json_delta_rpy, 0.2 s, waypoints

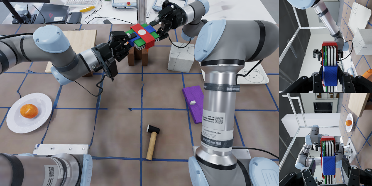R 533 -38 319, -60 80 0, 2 2 -100, 62. L 480 37 319, 59 -80 -1, 1 1 -100, 30. Camera 4 -2 725, 49 2 -87, 2 -100 -1

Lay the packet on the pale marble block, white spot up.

{"right": {"position": {"x": 39.6, "y": -52.2, "z": 0.2}}, "left": {"position": {"x": -0.1, "y": 0.1, "z": -0.1}, "rotation": {"roll": 0.0, "pitch": 0.0, "yaw": -0.1}, "grip": 0.00}}
